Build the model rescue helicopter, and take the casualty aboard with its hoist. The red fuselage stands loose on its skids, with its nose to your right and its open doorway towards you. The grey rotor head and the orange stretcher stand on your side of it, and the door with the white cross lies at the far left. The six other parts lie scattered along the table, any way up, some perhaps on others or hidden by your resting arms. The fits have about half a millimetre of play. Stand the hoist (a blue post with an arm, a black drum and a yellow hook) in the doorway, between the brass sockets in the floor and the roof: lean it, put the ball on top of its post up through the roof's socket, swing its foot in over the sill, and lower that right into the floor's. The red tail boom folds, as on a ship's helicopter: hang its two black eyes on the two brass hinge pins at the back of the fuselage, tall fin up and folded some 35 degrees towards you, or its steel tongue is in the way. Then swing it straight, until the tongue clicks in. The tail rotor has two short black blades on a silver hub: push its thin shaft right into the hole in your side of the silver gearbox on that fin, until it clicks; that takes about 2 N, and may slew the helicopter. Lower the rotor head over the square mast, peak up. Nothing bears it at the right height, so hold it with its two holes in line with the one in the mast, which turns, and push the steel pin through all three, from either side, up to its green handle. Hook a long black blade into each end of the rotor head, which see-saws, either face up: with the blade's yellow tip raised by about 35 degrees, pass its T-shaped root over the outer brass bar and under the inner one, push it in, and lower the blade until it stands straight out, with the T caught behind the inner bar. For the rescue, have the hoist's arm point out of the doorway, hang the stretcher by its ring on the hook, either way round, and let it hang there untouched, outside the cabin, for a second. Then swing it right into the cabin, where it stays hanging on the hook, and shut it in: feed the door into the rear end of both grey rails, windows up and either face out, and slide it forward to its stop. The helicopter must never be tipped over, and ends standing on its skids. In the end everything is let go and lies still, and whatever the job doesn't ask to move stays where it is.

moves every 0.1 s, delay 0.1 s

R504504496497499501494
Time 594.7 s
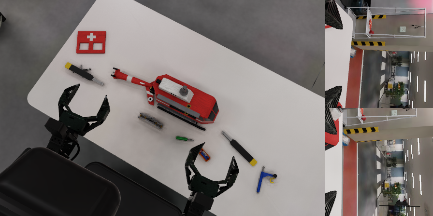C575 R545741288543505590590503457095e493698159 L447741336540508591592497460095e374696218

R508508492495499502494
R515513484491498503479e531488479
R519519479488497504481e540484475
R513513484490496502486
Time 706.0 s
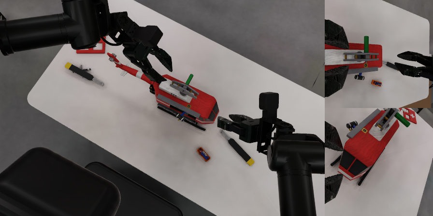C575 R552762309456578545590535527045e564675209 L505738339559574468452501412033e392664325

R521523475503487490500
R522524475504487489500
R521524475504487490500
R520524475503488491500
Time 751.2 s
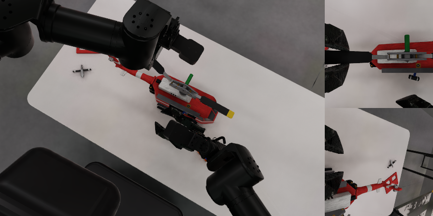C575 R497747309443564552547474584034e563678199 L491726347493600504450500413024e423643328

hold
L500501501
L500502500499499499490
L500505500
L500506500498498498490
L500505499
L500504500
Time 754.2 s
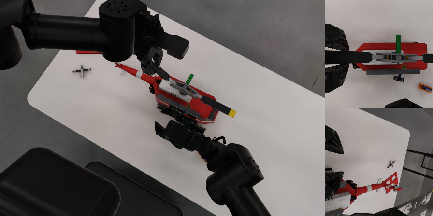C575 R497747309443564552547474584034e563678199 L493739346519597489452499412024e407658327

L496511501493499487490
L496512500493499488490
L495512501493499488490
L496512501493500488490
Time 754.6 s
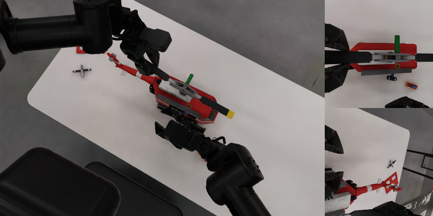C575 R497747309443564552547474584034e563678199 L493743346537591480452500412024e396664325

L497512500493500488490
L497513500493499488490
L498511500493499489490
L498509500495500493490
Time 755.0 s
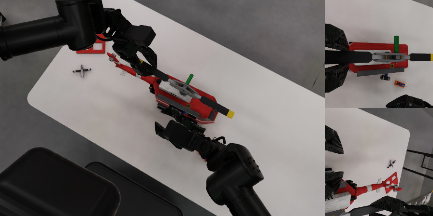C575 R497747309443564552547474584034e563678199 L492747347552581472452500412024e390669322

L498507500496500494490
L500507499496500493490
L499508499496499493490
L499505499497499496490
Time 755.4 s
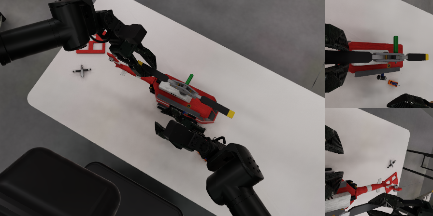C575 R497747309443564552547474584034e563678199 L492750347559574468452500412024e388672320

L499504500498500497490
L500503500498500496490
L500502499498500497490
hold
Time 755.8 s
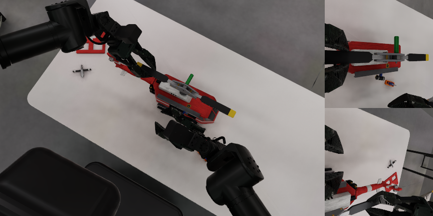C575 R497747309443564552547474584034e563678199 L492751347562570466452499412024e388674319

hold
hold
hold
L500499500500500500514
L500500500500500500514
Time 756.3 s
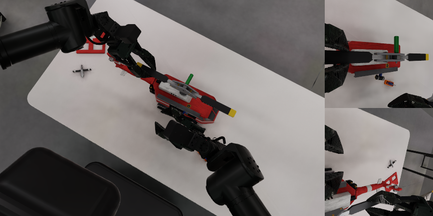C575 R497747309443564552547474584034e563678199 L492751347562570466452499412024e388674319

L500500500500500500512
L500500500500500500506
hold
hold
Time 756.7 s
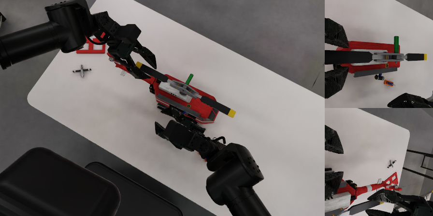C575 R497747309443564552547474584034e563678199 L492751347562570466452499412036e388674319

hold
hold
L499499500
L498498501
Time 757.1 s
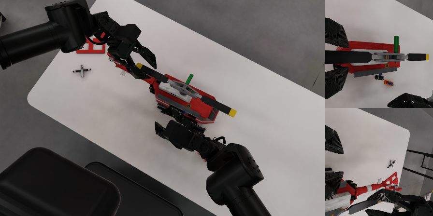C575 R497747309443564552547474584034e563678199 L492751347562570466452499412037e388674319

L494492503
L490486505
L487479509
L486476509
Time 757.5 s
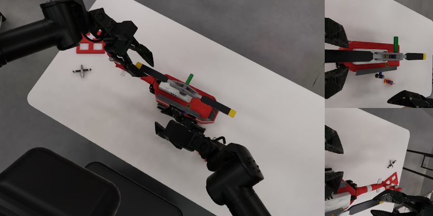C575 R497747309443564552547474584034e563678199 L488746348562570465452499412037e385672319

L490479508
L493485505
L497493502
L499498501
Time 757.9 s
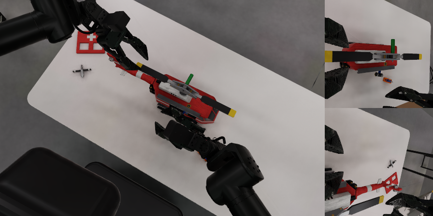C575 R497747309443564552547474584034e563678199 L485740350562570466452499412037e381669320

hold
hold
L495496500500497500500
L489492500500495500500
L477488501500490500500
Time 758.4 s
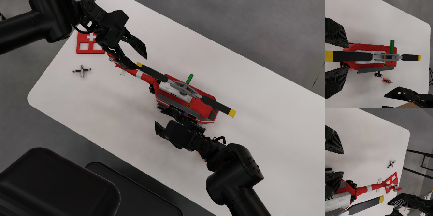C575 R497747309443564552547474584034e563678199 L483739351564570468456499410037e377667319

L470485500501486500500
L476491498501491501500
L476496497500490501500
L470497498500485500500
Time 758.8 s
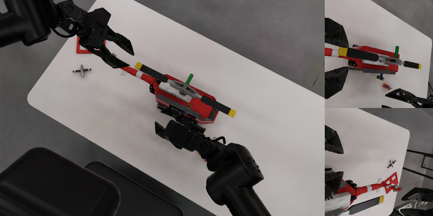C575 R497747309443564552547474584034e563678199 L474734351569570480472500404037e364662314

L473500499500490501500
L475502497500490501500
L470500499501485500500
L474502499500490501500
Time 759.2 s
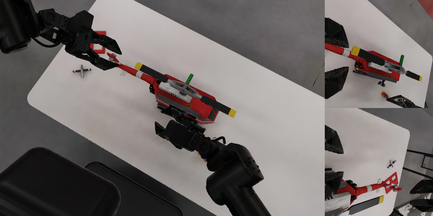C575 R497747309443564552547474584034e563678199 L462733352571570495492501400037e353655309

L480502497500490500500
L479500499501485499500
L477502498501483500500
L484503496501483500500
